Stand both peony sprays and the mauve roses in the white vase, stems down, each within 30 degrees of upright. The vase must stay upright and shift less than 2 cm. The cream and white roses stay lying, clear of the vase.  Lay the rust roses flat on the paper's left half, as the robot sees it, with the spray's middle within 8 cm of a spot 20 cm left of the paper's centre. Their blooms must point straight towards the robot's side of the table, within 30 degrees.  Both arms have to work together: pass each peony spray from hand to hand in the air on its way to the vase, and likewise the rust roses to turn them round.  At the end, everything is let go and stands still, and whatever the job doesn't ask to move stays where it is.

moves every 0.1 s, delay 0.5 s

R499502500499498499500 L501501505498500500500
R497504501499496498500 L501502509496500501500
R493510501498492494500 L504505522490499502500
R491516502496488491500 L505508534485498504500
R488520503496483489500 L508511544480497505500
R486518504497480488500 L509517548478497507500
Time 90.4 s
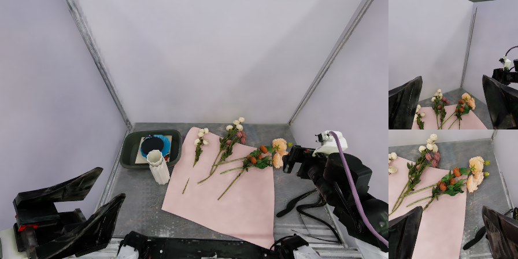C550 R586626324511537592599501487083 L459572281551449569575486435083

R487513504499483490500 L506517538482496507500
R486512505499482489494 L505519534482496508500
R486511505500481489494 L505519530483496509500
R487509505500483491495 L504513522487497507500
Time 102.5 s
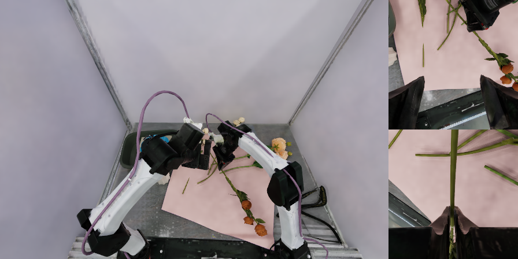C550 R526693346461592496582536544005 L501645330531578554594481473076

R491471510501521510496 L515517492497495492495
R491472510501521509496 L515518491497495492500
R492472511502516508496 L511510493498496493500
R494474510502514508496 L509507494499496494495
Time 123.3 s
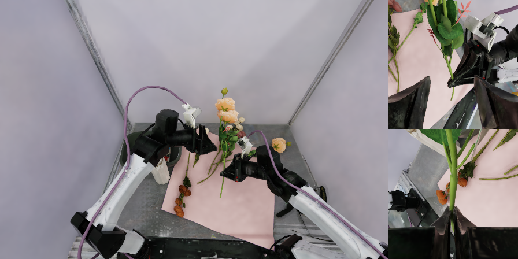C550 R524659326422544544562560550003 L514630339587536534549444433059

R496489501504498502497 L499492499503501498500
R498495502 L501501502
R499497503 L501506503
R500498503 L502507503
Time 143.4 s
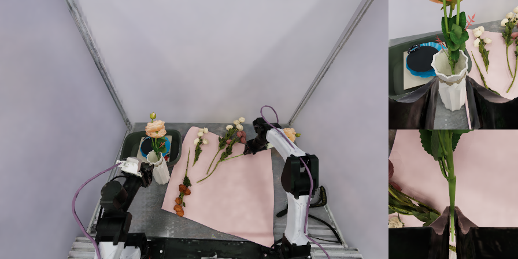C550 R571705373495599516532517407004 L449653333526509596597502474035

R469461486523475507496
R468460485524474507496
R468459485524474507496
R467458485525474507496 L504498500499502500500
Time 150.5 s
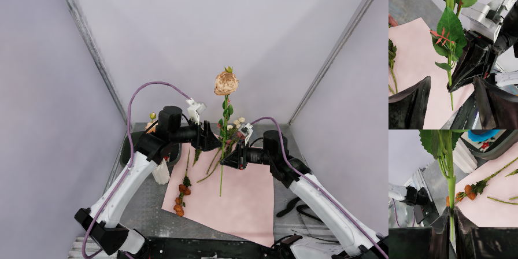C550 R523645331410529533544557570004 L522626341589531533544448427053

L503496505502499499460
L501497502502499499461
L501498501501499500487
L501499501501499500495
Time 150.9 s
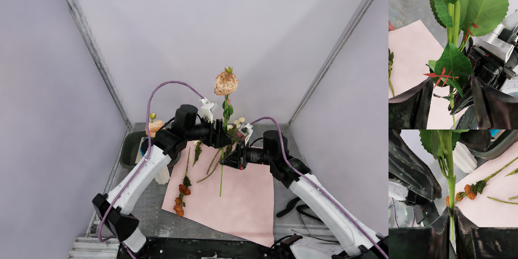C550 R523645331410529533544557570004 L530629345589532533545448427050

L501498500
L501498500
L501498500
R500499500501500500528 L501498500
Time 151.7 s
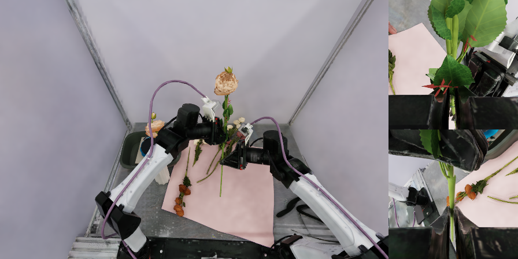C550 R523645331410529533544558569004 L531629346589531534546449427002

hold
hold
R504498499
R507497498
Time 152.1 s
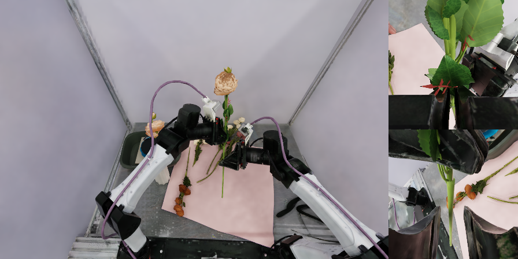C550 R523645331410529533544558569031 L532629346589531534546448428002

R514495494500500500519 L493498501
R521492491500499500519 L487497502
R525491489500499501523 L474491502503499500498
R523491487500499502510 L462485503505498500498
R515494487499498502507 L463484500505498500498
R508498488499499503500 L460479494507497500498
R504502491499500504500 L461478490508497501498
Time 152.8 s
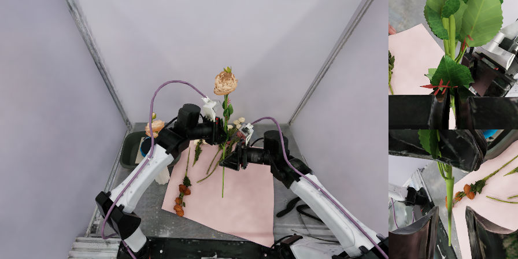C550 R525644332411529535545556569049 L532628346589531534546448428002

R503503493499502506500 L457479491509495502498
R502498497500502506500 L465488493506496503498
R501493499502505509500 L465490493506495503498
R501490502504507511500 L465491492506494503498
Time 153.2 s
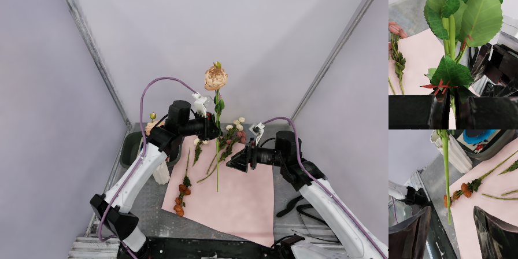C550 R531641330411527537546555570059 L523623350587527540549451427002

R502493502505510513500 L460488493507492504498
R501490503504509511500 L466490492506493503498
R500487505506510512500 L465487491507492504498
R499486506506510513500 L463487490508491504498
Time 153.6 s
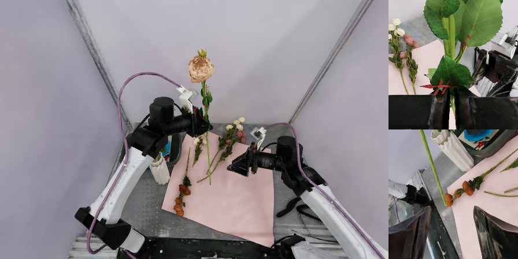C550 R531643328411524538545557569059 L513614350585521548552459425002

R500490505506512514500 L457486491509488504498
R499490503505509512500 L464490492507490504498
R499487503505509512500 L465490489507490504498
R499486504506509512500 L465493489507489505498
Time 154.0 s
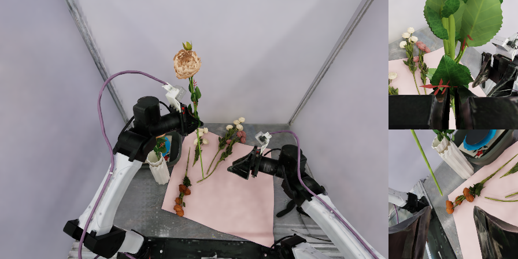C550 R532643327412515546545558567059 L503607349582516555557466425002

R499489503505509512500 L462494490507488505498
R500490503504507510500 L467497491505489505498
R501489503504506509500 L471498490504491505498
R501488503503505508500 L476502492502492505498
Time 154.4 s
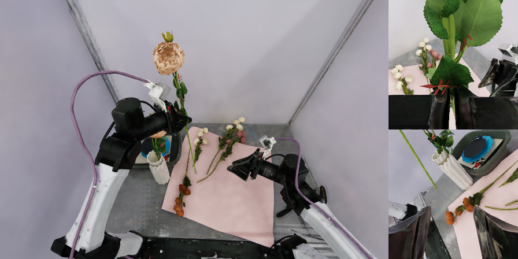C550 R532644328416505554546559566059 L493599346577509563563474427002

R500491501502504506500 L477505494501492504498
R499493500502503505500 L478504494501492504498
R500494500501503505500 L481503493501493503498
R500496500501502504500 L484506495500494503498
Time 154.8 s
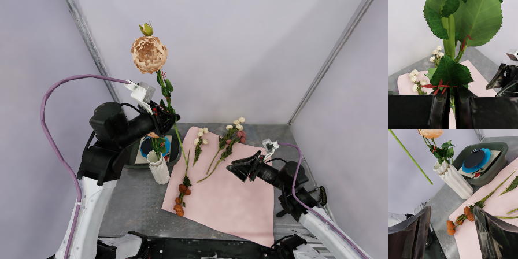C550 R532643328420497560546560565059 L484593343571502571570483431002

R500496500500502504500 L486508497499495503498
R499496500 L486510498499495503498
R499497500 L487510498498495503498
L487509497499495503498
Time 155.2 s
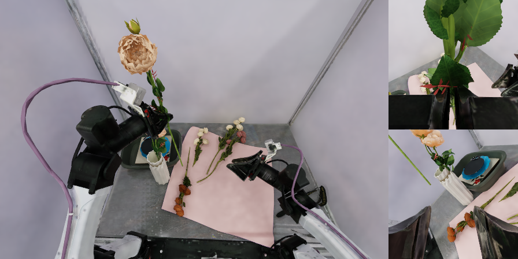C550 R532642329422493562546560565059 L479590341566500575574487434002

L490510498498496503498
L491512500497496503498
R500502499 L493513501496497503498
L494514502496497502498
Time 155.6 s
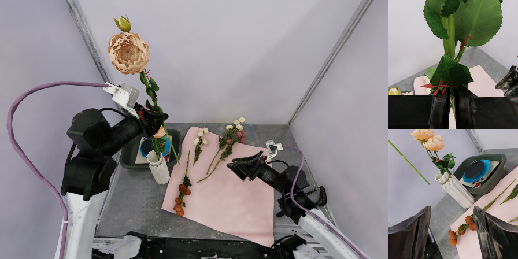C550 R532641329423491563545561565059 L476588340564498577576489436002

L494514502496497502498
L494513502496497502498
L495512501496497502498
L496510501497498502498
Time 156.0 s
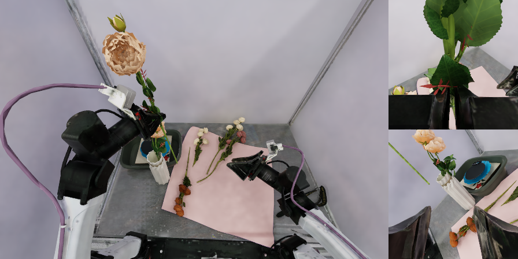C550 R532641329423490563545562564059 L475587339563497577577491437002

L498507501
L499504500
hold
hold
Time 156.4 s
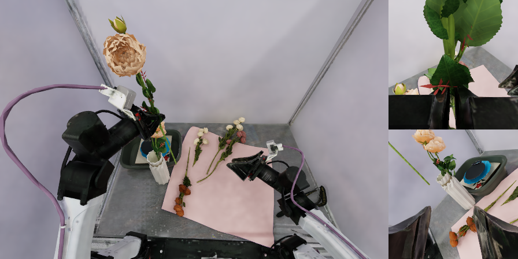C550 R532641329423490563545562564059 L474589339562499579578491438002

L501498500
L501498500
hold
hold
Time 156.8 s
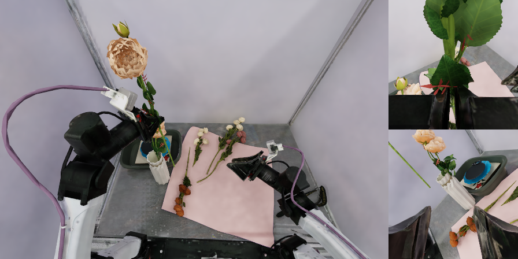C550 R532641329423490563545562564059 L474591340561502579579491439002

L501498500
hold
L501498500
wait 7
R499503501498500499500 L495499503500498499498
R498505501497501499500 L490499505500496499498
R495511503492504497500 L478500511500491498498
R493516505488507496500 L466501517500485496498
R492520508484510495500 L457502520500481495498
R493519512483513495500 L454505519499480495498
R496515514484513495500 L459504515500482495498
R496517515483514495500 L458502511501482494498
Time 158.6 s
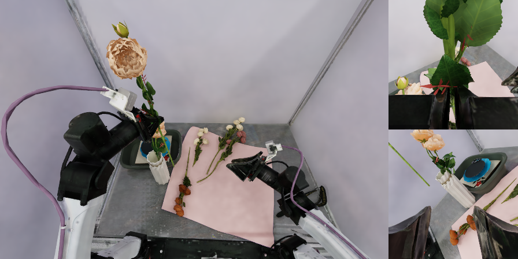C550 R532642328423493563546563563059 L472591340559502581580491441002

R497519514483514494500 L457502510501482494498
R496516513485513495500 L459500508501483494498
R495519513483514495500 L458500507501483494498
R495521513480516494500 L457503506501483494498
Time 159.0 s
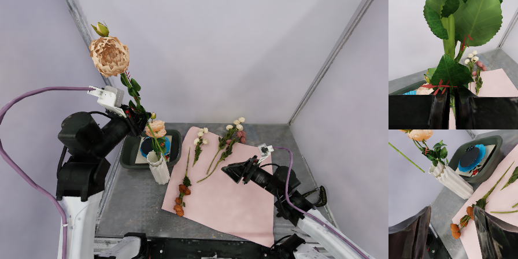C550 R528649328427507568553569550059 L458592347542501591590489458002

R493524514478517493500 L461508504501484494498
R493526513477517493500 L467511502501486495498
R494529513476518493500 L480516500502491495498
R494530512476518492500 L486520498502494495498
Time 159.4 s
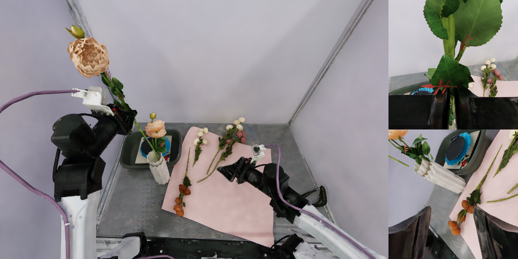C550 R525656330434523572561572533059 L446593350526499597596486474002

R494529511476518492496 L491528498502496495498
R494529510476518492495 L493531498502497494498
R495529509477518492495 L497536500503499495498
R496529508477518492500 L499537501503499495498
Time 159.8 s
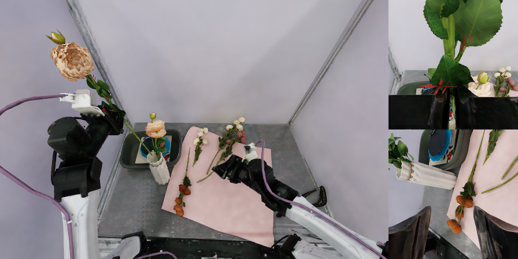C550 R521664332445543572568573509059 L436597352512499599598483488002

R499522505483514493500 L500525501504500496498
R499520504484513494500 L505523502504501497498
R499520504484513494500 L509523502505503499498
R497517505485512494500 L511526502504503499498
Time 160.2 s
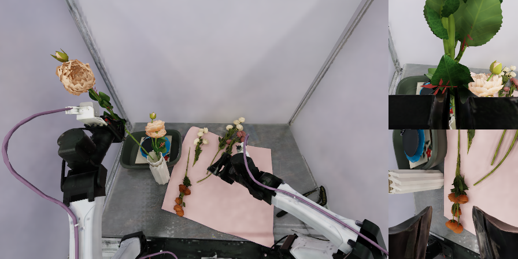C550 R517673335458563566573566483054 L434609351509501600597479492002

R497521505484512493500 L515531502503505501498
R498523503483512492500 L518530503503506502498
R498520503484511493500 L517528502503506503498
R497522502483511493500 L518530501503507505498
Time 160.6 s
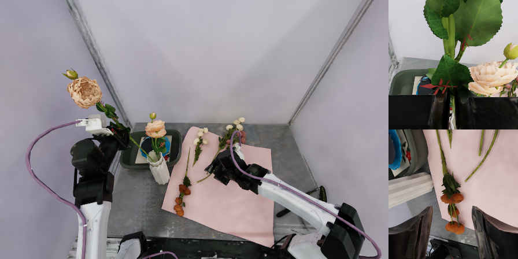C550 R515679336468576557573558463054 L434620352509500600597477492002

R497524500481512492500 L519531501504507507498
R498521499483510493500 L517526500504507507498
R496524499480511493500 L517528500503507508498
R497527496477512492500 L516527501504506508498
